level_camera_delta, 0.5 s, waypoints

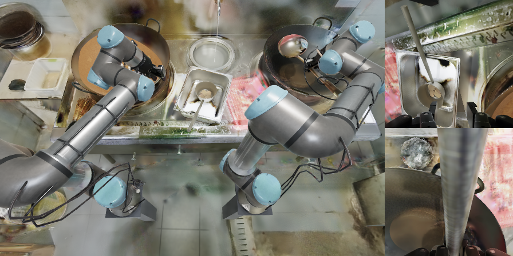R 561 774 722, -6 94 33, -100 -6 -1, 15. L -143 744 636, 39 89 22, -91 33 25, 42. Camera 1086, 1 89 46, 100 -1 0

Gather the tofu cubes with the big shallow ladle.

R591623505490518510485 L628620525483488500499
